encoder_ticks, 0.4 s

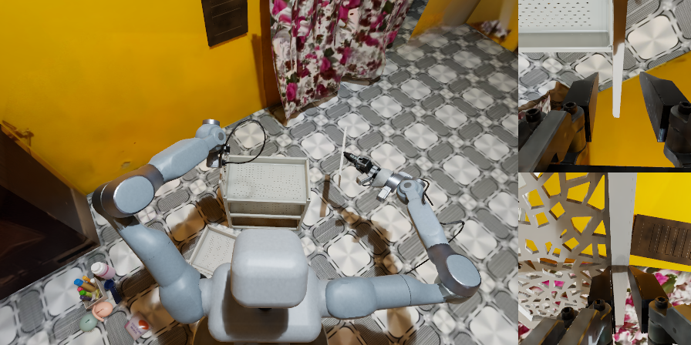R joints 41 7 -88 83 -29 41 27, 587 -358 604, 69 71 -11, -8 23 97, 14. L joints -84 -65 120 -93 5 -36 35, 594 180 591, 42 -1 -91, 2 100 0, 31. Camera -104 22 1591, 52 -1 -86, 1 -100 1
2518,2128,1043,2991,1719,2511,2351,14,1098,1308,3418,992,2109,1640,2450,31

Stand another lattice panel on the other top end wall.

2586,2216,866,3016,1767,2496,2469,0,1098,1308,3418,992,2109,1640,2450,32
